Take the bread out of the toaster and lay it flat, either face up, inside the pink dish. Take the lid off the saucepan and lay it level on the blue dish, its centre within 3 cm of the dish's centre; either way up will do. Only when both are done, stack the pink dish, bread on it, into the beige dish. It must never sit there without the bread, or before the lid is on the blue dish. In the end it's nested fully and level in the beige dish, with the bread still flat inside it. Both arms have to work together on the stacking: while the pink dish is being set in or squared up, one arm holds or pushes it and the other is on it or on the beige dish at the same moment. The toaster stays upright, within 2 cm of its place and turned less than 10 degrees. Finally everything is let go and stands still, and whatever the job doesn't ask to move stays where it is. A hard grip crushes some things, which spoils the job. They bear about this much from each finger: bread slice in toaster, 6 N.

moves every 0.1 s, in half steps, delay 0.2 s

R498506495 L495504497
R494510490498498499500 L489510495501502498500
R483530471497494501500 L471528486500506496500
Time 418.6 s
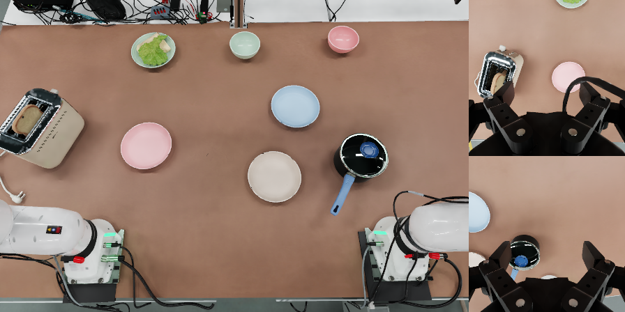C569 R646639401502600498599497486087e634596287 L373627394499600502600501503087e370594281

R472546453496490500500 L454542475499508493500
R472542453497490501500 L455538473499508493500
R468544438498488499500 L452542463501510489491
R467546428498486499500 L450544457502512487491
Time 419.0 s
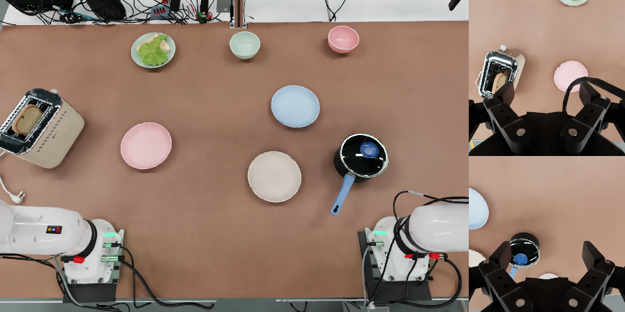C569 R644644399502600496599497488087e634596285 L369631394499600500600501502087e369594280

R464552420498486499500 L446550451503514486492
R473540433498488499500 L459538457504512488500
R474544431499488497500 L460542455504512488500
R474548431499486497500 L459544457504512488500
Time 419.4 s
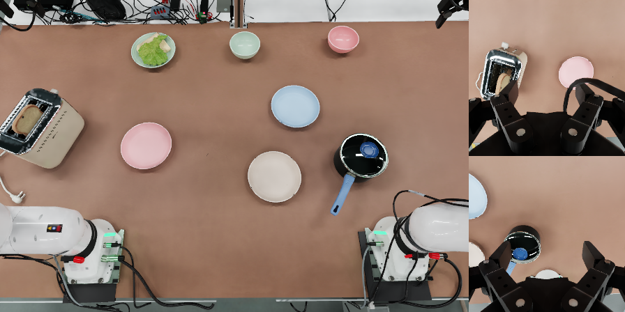C569 R639652392502600492600498493087e634594279 L361638391503600498600497498078e368593276

R470556425497484496500 L453552455503514486500
R476544437499488497500 L463540462504512488500
R476544435499488497500 L459542462504512488491
R476546432499486497500 L457544461504512488491
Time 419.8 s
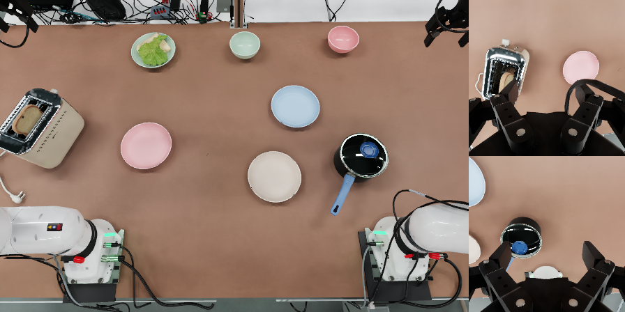C569 R634660384502599489600498499087e633593272 L353645386507600497600493493078e366593272

R472554426499484497500 L452550458504514487492
R477542437501488498500 L464538464504510488500
R476544437501488498500 L462540463504510487495
R475544434499486497500 L460542463504512487495
